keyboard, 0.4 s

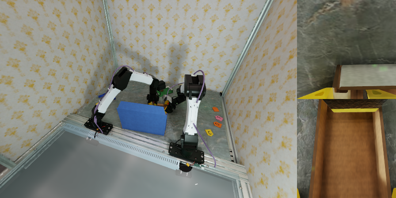R 139 697 730, -70 71 13, 19 1 98, 76. L 35 693 758, 0 100 0, 98 0 -19, 24. Camera 710, 0 64 77, 100 0 0

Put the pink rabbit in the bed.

R> d10 r44 w5 k3 e5 L> a15 r38 w6 e3 l1
